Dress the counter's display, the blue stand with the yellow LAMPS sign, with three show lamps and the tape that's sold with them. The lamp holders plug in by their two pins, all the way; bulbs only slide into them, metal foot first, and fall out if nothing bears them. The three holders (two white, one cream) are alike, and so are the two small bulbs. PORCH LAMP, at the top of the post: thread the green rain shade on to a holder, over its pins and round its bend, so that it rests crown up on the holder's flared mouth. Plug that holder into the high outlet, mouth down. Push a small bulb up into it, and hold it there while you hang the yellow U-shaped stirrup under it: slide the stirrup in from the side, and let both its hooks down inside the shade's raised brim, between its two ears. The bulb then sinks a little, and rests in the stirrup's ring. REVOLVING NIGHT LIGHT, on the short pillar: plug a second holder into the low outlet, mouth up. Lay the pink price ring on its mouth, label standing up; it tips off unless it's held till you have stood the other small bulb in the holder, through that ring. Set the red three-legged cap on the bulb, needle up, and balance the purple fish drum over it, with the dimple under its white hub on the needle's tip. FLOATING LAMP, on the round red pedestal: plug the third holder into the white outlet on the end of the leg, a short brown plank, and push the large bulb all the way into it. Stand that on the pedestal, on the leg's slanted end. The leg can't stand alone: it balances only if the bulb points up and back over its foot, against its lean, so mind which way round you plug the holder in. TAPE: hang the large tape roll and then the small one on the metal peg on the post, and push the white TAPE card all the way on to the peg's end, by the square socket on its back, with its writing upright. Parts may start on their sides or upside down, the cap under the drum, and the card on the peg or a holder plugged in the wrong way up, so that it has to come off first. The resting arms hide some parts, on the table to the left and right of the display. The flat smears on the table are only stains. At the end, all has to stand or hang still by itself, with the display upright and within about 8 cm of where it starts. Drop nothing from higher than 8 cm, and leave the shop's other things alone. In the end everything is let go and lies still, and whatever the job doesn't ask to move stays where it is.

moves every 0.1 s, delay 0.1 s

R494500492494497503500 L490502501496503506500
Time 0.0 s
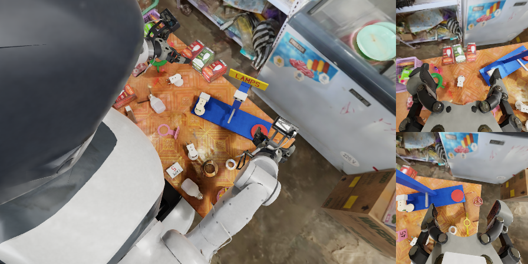C574 R573676301546559567581502442121e496671206 L492669385566557549559501419121e397666308

R487500485489495506500 L481504502493505512500
R488494482488494505500 L476500507494505513500
R488494482487494506500 L477501506493506513500
R495495490492497503500e528494490 L486501506496503508500e487492531
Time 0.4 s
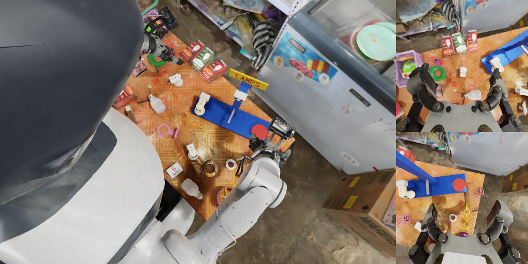C574 R566677294533575557586502449121e504669203 L483671386558574535551501414121e396665318

R496494493494497502500e534490481 L488500506497502507500e481489533
R493498488491495502500 L485505502495505509500
R494497488492496502500 L485503504495504509500
R499499490494497500500e542472470 L491502504498501506500e472478534
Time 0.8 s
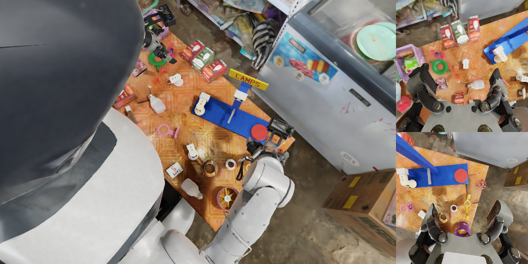C574 R563676290526581552588502452121e518663196 L478672387551581528547500412121e389660330

R500499492494497500500e532477480 L492502503499502505500
R498499492494497500500 L492504500497503505500
R498499493495498501500 L491503502497502505500e484481522
R497499494496498502500e523478488 L491503502498502505500e484479522
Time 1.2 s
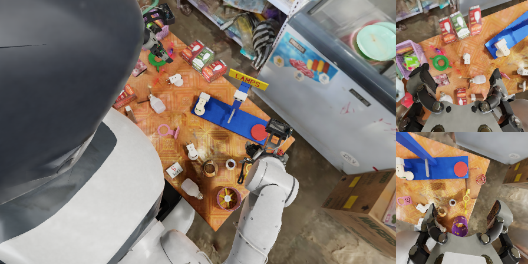C574 R561676288523585548589501455121e528656190 L476673387548585524544500410121e383654338

R498499493495498501500e524477489 L492503502498502505500
R499499492495498500500 L492502502498502505500
R499499495496499500500 L495502502498501504500e489482516
R500500498e511488495 L497502502e491486511
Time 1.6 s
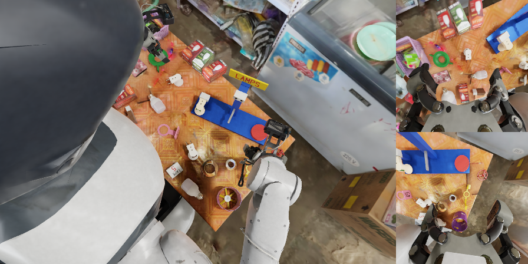C574 R560676286520588543590501457121e535649187 L473673387543588520542500409121e379648344

Re506491495 L498501501
hold
hold
hold
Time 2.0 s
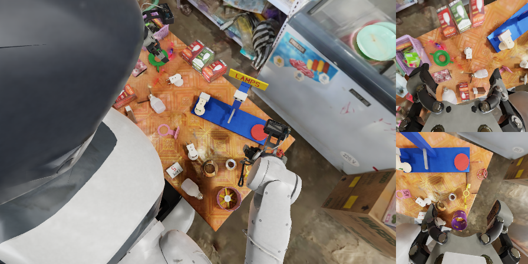C574 R560676286520588542590500457121e537647186 L473673387542588520542500409121e378646346

hold
R489510498498495501470
R478520495496490501470
R472526493494489501480e506487489
R482516496496493501500e512482491
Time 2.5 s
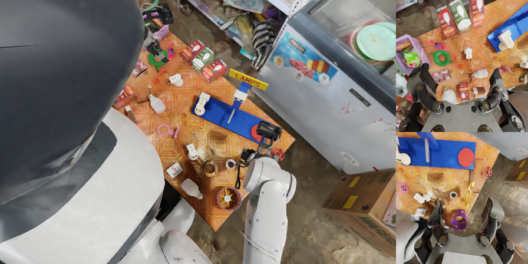C574 R553682285515590541594500467092e537646185 L473673387542588520542500409121e378646346

R484516494495493500500
R480520494495491499500
R472525494494488501500e506492499
R481515496496493501500e510488499
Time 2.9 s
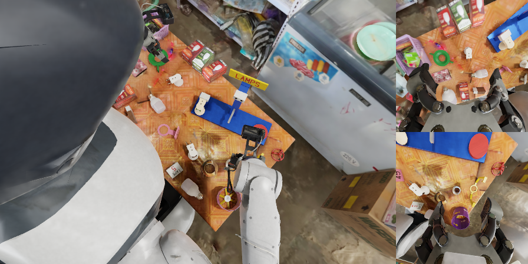C574 R544690283509593536598499479091e539642183 L473673387542588520542500409121e378646346

R485515495496493500500
R479520495495490500500
R472526494494489501500
R482515497497493501500e506497505
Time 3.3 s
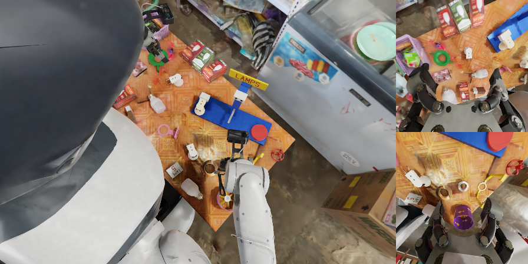C574 R537698281505595531600497491091e541641184 L473673387542588520542500409121e378646346

R482515497496493501500e508496506
R481520495495491499500
R475523495494490501500
R481515497496493502500
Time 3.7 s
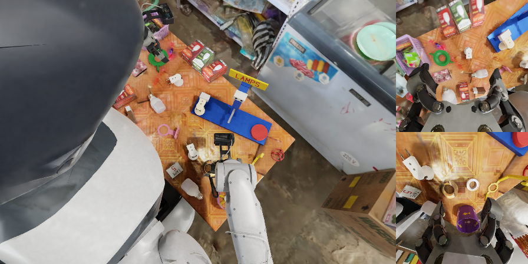C574 R529705279501597525600498503091e542642186 L473673387542588520542500409121e378646346

R486511499498494501500e504500507
R487512498498494500500e506499507
R489512497497495500500
R491509498497496500500
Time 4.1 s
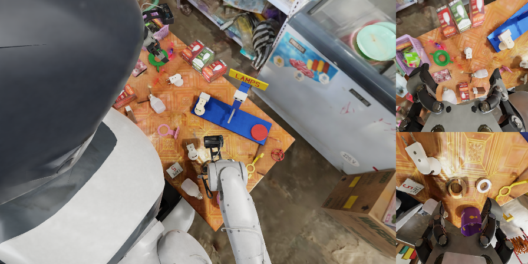C574 R523710278498598521599500510091e542643189 L473673387542588520542500409121e378646346

R491507499498496500500
R492506500499497500500e505498506
R494505499499498500500e507496506
R496504499499497500500
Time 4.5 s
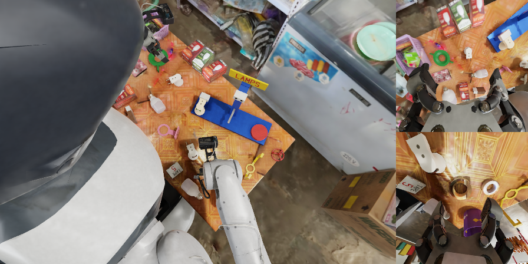C574 R520713277497598519599500515091e543644191 L473673387542588520542500409121e378646346

R496505499
R495505499499498500500
R496503500
R497501500e505496505
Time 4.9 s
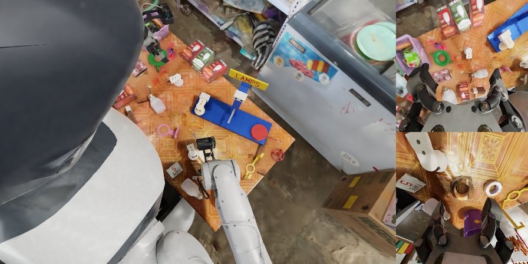C574 R519714277497598518599500517091e544643192 L473673387542588520542500409121e378646346

Re506495504
hold
hold
hold
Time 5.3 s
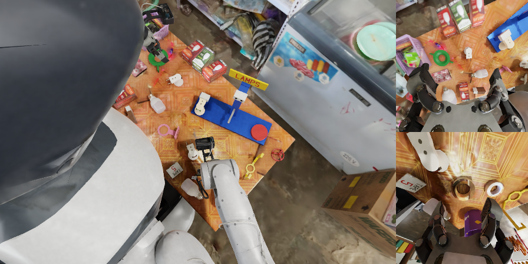C574 R519714277497598518598500517091e545643193 L473673387542588520542500409121e378646346

hold
R500511503
R499520505500501500500
R498518503
R497515503
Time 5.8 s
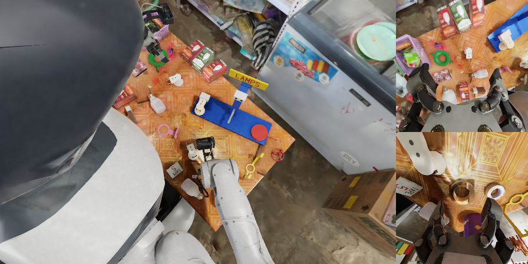C574 R519720279497598518599500516091e544644194 L473673387542588520542500409121e378646346

R498514503500501500500
R498513502e502502507
R497508501e504499506
R500506502
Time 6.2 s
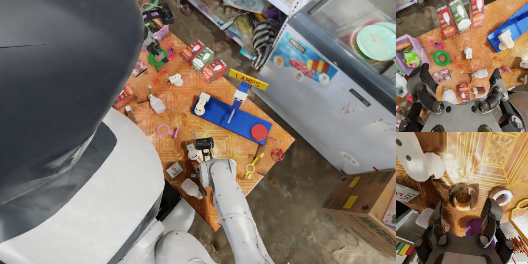C574 R518724279497598518599500515091e544646195 L473673387542588520542500409121e378646346

R500506502
R499507502
R499507502
R499508501
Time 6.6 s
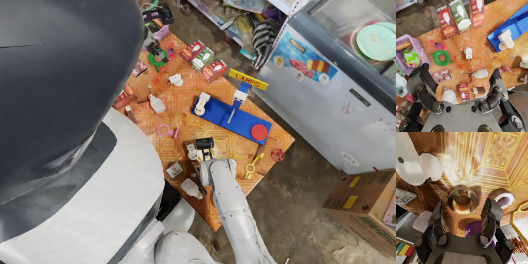C574 R519727280497598518599500515091e544646196 L473673387542588520542500409121e378646346

R498506500
R498503500499500501492
R498501501500500501492
R500500501500500500484
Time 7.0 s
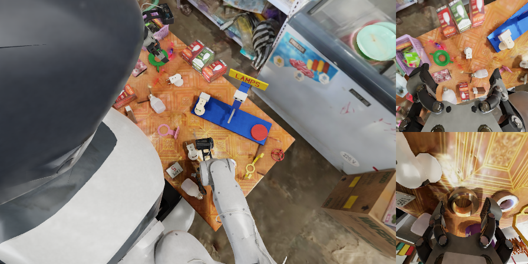C574 R518728280497598517599501515084e543646197 L473673387542588520542500409121e378646346

R500500501500500500484
R500500500500500500484
R500500500500500500484
R500500500500500500492
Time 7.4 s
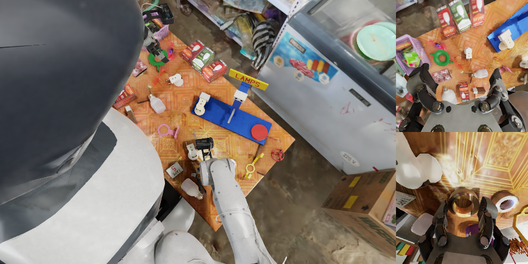C574 R518728280497598517599501515074e543646197 L473673387542588520542500409121e378646346

R500500501500499500492
R500500501500499500492
hold
hold
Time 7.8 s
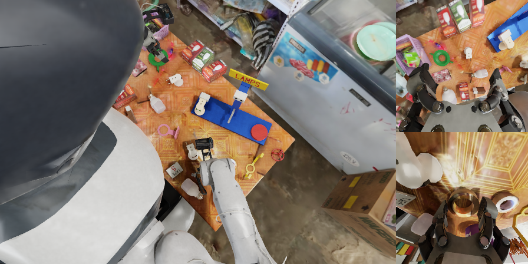C574 R518727280496599517599501516074e544646196 L473673387542588520542500409121e378646346

hold
R500486500
R500471500
R503470508506501497490
R506477514510501495490
R507486517514500494490
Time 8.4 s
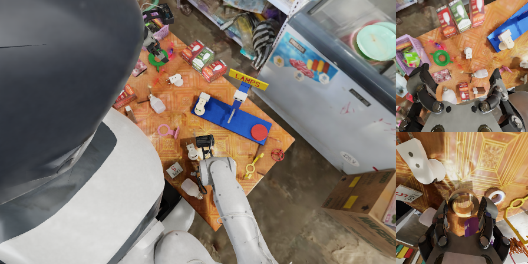C574 R519718283500597523599496515074e545644195 L473673387542588520542500409121e378646346

R508491520517501493490
R507495518517501493490
R505496518516500494490
R506496518516501494490
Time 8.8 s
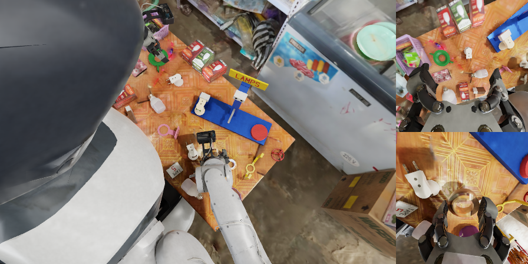C574 R524714294512585551598480510074e544643191 L473673387542588520542500409121e378646346

R507495518517501493490
R507497517516501493490
R507498517516501493490
R507497519516501493490
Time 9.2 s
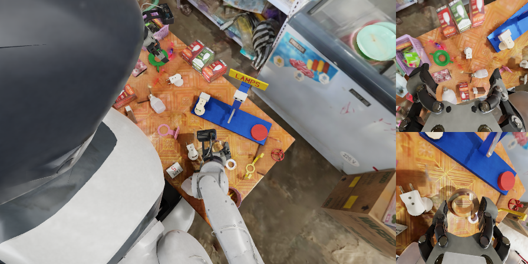C574 R528711302521570568595469503074e541644189 L473673387542588520542500409121e378646346

R505497519516501493490
R505496520517501493490
R505497520517501494490
R506498518515501494490
